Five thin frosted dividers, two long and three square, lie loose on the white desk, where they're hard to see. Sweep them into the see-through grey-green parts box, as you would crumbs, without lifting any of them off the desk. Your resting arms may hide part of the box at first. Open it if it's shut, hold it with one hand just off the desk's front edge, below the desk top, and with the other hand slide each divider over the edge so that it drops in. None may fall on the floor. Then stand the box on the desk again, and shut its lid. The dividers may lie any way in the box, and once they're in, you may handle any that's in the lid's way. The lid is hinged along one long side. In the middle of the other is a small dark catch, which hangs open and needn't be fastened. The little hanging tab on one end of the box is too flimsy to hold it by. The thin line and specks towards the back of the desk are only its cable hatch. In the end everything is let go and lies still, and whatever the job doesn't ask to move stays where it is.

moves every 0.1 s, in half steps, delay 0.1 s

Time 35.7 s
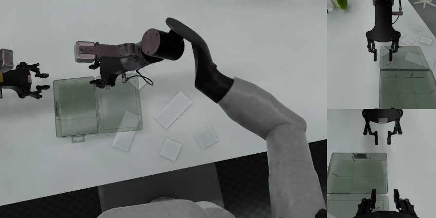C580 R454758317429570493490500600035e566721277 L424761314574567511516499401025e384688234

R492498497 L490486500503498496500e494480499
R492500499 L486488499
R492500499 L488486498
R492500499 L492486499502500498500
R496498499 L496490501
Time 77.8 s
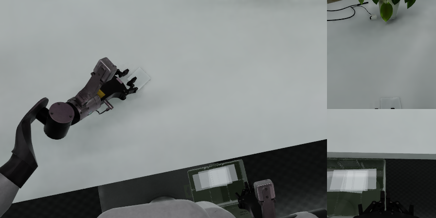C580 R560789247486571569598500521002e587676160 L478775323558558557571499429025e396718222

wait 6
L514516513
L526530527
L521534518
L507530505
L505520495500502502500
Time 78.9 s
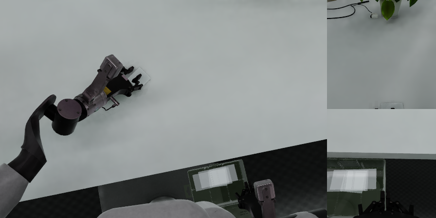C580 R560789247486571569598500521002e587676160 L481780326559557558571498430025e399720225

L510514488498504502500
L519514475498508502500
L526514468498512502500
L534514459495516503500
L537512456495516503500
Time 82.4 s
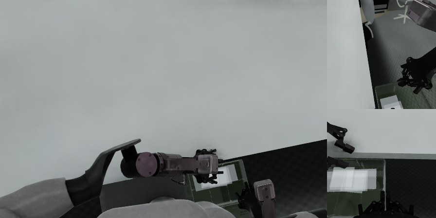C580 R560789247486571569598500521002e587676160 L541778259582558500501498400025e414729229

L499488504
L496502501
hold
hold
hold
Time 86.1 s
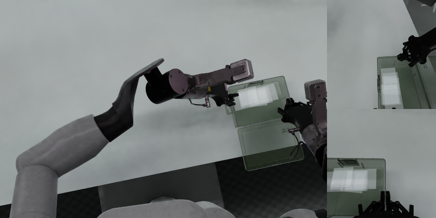C580 R587773304485571569598500521002e594713180 L549765311569571514519501402029e437718257

R500508502 L507498516500498500500
R500506502 L508498512
R502504500 L505498507
R502504500 L501498504e499492506
R502504498
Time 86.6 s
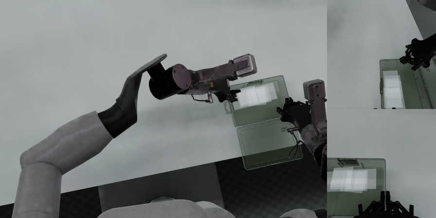C580 R587773305485571569598500521002e594713180 L550764314569571514520500402029e440717259

R502504498
R502504498
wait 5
R502502498500500500523 L506510501
R502502498500500500523 L509520504
R501476494500500500517 L514524501
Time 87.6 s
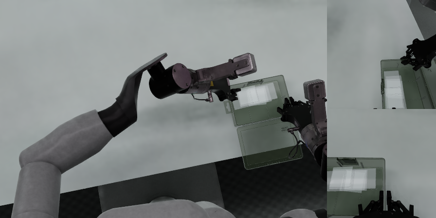C580 R588774304485571569598500521020e593712179 L551766315569571515520501402029e440716259

R502450488 L514526501
R503450474504500501500 L514526501
R505464460508500501500 L512526500
R507482442510502502500 L512526500
R507494430512502502500 L514526501
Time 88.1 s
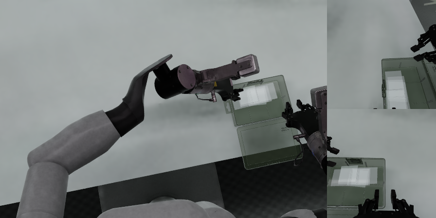C580 R588764297485567573598499521023e589705172 L554772316569571515520501402029e444717259

R506500424511502504494 L509516498500500500470
R508502424509502504494 L505506497500500500470e501492506
R510502423509502504493 L503502496500500500483e499490508
R510502425511502504500
R510502425512502502495e464440473
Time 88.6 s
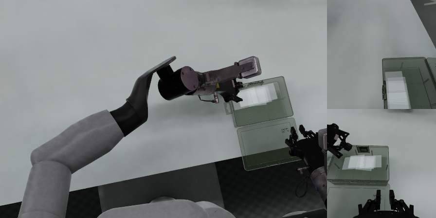C580 R589763281483557580598500521016e577692160 L555774315569571515521501402002e445716260

R508502424511502504500e473444479
R508504424509502504495
R510504427509502504500
R507518442508502503500
R506536458506502501500e510498502
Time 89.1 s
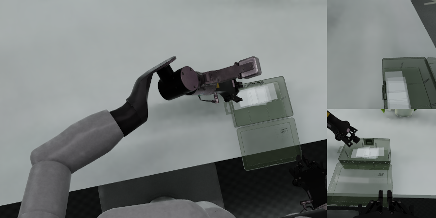C580 R591764262482547586598500521008e570683156 L555774316569571515521501402002e445716260

R502552480e527516507
R500564490 Le499490508
R498538500 Le498488510
R499532504
R501536504e532516512
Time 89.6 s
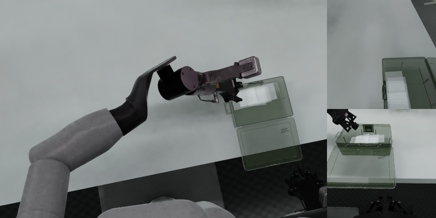C580 R591775259482546587598500520008e572686157 L555774316569571515521501402002e445715261

R499536504e538514513
R498522502
R496512511
R496508520
R496506520e523506508
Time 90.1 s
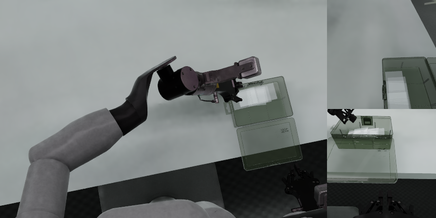C580 R591782261482546587598500520008e578690160 L555774315569571515521501402002e445715261

R497504518e525500509
R495504513
R495504513
R497504516
R498502512
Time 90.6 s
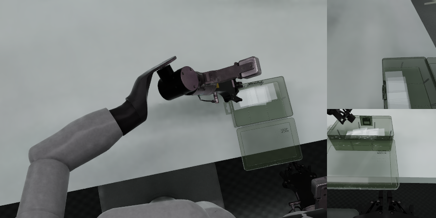C580 R590783264482546587598500520008e581692161 L555774315569571515521501402002e445714261

R499500506 Le499490506
Re512496502 Le499490506
Re512496502
hold
hold
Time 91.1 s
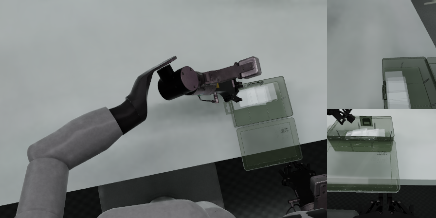C580 R590784265482545587598500521008e582692162 L555774316569571515520501402002e444714261

hold
hold
hold
hold
R498480510
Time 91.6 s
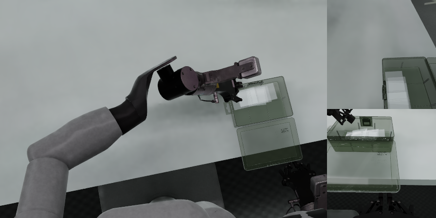C580 R590784265482545587598500521008e582691161 L555774315569571515521501402002e444713262

R496460520
R499444514
R502438502
R499436506
R496436509
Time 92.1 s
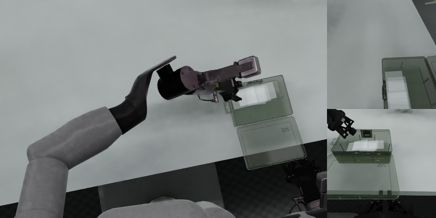C580 R590772268482545587598500520008e582684159 L555774316569571516521501402002e444713262

R494438519
R495442528e479482490
R493446537e477498492
R494448542
R489454549
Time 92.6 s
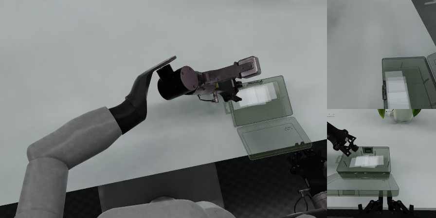C580 R588758274482546587598500520008e580679158 L555774316569571515521501402002e444713262

R488462553
R487468559e503542507 Le499490506
R486472563e502554511 Le499490508
R486476567 L497500504
R486482567 L497500504
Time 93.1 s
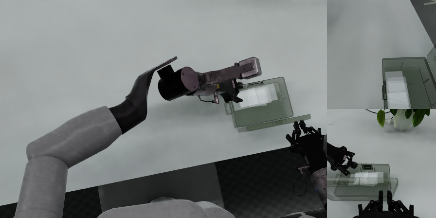C580 R586751287482546587598500520008e582686160 L555774315569571515520501402002e444712262

R484492566 L497498504500500500521
R484500566e524570537 L497498504500500500521
R487506548e513556529 L480478498500500500516
R492504531 L465458493
R494510519 L450458495
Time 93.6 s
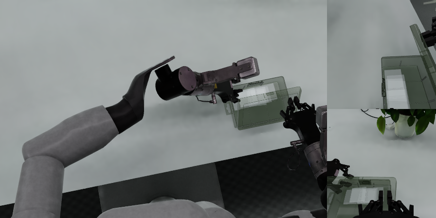C580 R583751302482545587598500520008e588699167 L551771314569571514520501402021e439712262

R497510518 L444468494
R496514522 L438480495500498500507
R495516526 L436484494500500500507
R492524531 L434486492500500500508
R491530537 L434486494500500498505
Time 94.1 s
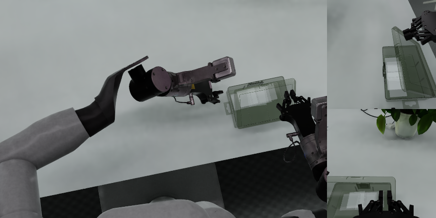C580 R582756307482545587598500520008e590705172 L535766313568571515521501402029e425710260

R491536535 L438486493498500498507
R493536529 L446488494500500500505
R496528522 L462488497
R497514514 L470490497500500498505
R499506508 L472490497500500498505
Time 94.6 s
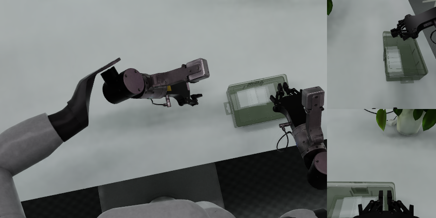C580 R580763313482545587598500520008e592712178 L523764311568571515520501402036e413707256

R499504504 L476492498
R500504502 L482492499
R500504502 L486492499
R500504502 L488492498
L492492499
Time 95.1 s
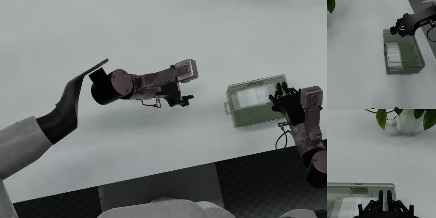C580 R580764313482545587598500520008e592712179 L518764310568571515521501402039e409706254

R501506504 L496494499
R501512506 L500494500
R499508504 L502494500
L502496500
L502496500
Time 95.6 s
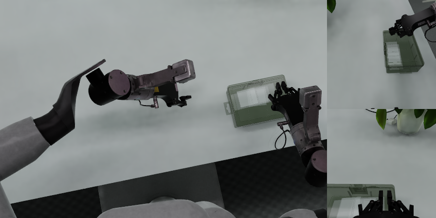C580 R580766314482545587598500520008e592713179 L517763310569571515521501402039e408706253

hold
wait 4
R508478491
R515454484
R533448478500500500516
R546456474500500500516
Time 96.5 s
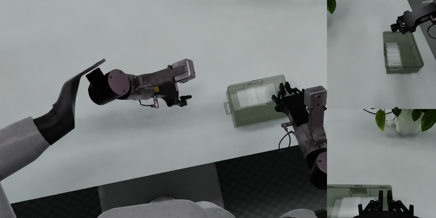C580 R583759311481545587598501521013e593709177 L517763310569571515520501402039e408706253

R554460471500502498523
R554460471500502498515
R552460471500500500522
R554460473502500500515
R533476484502500498509
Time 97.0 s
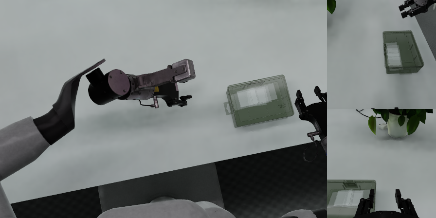C580 R596750305481545587598501521048e593701171 L517763310569571515520501402039e408706253

R514492492
hold
hold
hold
R500496500
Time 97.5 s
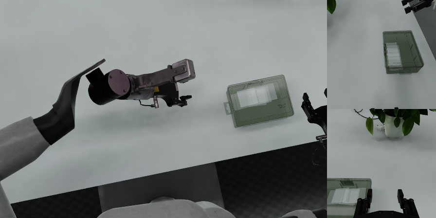C580 R598749304482545587598500521050e593700170 L517763310569571515520501402039e408706253

hold
hold
hold
hold
hold
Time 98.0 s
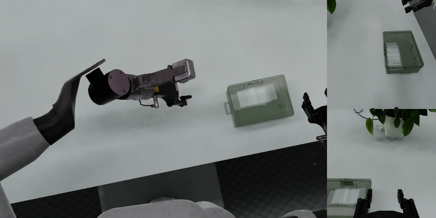C580 R598749304481545587598500521050e593699170 L517763310569571515520501402039e408706253

hold
hold
hold
hold
hold
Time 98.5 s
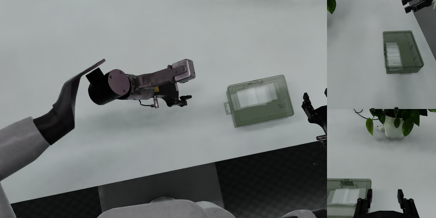C580 R598749304481545587598500521050e593699170 L517763310569571515520501402039e408706253

done
